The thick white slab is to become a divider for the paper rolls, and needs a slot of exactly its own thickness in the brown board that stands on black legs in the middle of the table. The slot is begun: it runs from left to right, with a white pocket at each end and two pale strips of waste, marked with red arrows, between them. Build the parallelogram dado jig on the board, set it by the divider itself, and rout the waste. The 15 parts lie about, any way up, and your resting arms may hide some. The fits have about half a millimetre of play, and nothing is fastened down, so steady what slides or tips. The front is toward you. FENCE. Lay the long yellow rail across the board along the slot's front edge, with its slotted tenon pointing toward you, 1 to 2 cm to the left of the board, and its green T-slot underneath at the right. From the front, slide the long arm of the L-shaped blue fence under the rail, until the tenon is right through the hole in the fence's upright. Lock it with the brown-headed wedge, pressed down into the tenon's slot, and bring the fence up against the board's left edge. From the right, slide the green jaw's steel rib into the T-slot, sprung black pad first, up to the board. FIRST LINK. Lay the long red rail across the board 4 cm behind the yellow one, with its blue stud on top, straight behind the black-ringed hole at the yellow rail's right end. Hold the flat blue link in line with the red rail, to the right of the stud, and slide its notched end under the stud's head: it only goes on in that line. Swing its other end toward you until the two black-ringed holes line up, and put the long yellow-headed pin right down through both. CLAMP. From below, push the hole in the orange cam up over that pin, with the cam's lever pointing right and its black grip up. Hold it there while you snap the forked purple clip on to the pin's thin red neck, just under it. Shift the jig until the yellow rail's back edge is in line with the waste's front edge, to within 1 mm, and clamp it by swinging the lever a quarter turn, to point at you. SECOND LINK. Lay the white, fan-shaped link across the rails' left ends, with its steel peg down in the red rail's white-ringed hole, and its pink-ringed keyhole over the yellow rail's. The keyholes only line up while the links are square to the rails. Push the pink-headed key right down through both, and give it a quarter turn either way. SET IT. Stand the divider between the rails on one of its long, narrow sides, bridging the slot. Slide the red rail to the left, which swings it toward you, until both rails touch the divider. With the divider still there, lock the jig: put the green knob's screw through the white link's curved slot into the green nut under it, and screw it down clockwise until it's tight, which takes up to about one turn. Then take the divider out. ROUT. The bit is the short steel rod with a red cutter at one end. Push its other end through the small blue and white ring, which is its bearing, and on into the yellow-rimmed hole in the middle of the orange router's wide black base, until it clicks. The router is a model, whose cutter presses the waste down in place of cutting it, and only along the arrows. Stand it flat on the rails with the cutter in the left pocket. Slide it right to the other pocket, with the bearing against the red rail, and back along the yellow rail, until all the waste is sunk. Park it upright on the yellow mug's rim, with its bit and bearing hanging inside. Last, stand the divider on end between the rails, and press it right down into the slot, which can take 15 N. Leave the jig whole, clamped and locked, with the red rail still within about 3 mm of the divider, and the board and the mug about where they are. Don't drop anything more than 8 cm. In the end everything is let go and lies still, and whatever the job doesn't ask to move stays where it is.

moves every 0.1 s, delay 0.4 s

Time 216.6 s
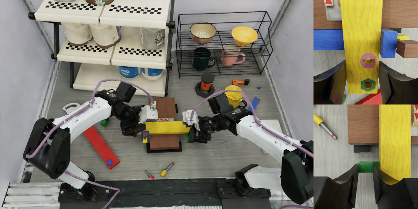C558 R529717342423564503500495600024 L479720353550587502505499400050

R486497499499498504500
R487497499499497504500
R487497499499497504500
R487497499499497505500
R487497499499497505500
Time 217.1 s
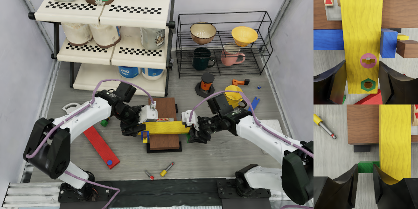C558 R529717342424564504501495600024 L479720353550587502505499400050

R487497499499497505500
R487497499499497505500
R487497499499497505500
R487497499499497505500
R487497499499497505500
R487497499499497505500
R487497499499497505500
R490498499499497504514
R493498499499498503500
R497499499500499501500
R503501502500501500493
R505501502500501499495
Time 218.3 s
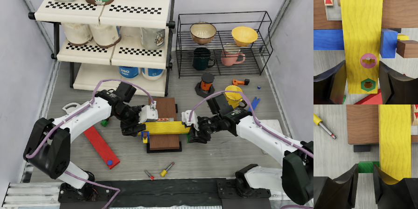C558 R529717342424565504501495600025 L479720353550587502505499400050

R505502502500501499493
R505502501
R504502500
R504502500
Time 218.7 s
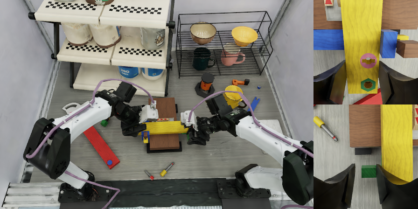C558 R528716341423564503499495600034 L479720353550586501506498400050

R504502500
R504502500
R504502500
R504502500
